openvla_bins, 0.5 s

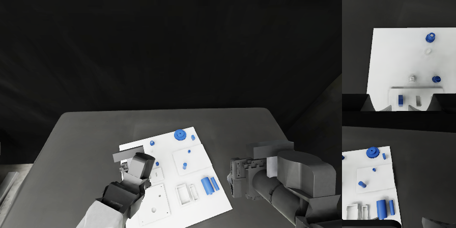R 212 193 431, -10 -9 99, 99 -10 9, 73. L -122 252 552, -19 4 98, 96 -21 20, 28. Camera 642, 1 -63 -77

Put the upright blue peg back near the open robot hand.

135 136 114 128 129 131 249 128 128 128 128 128 128 101
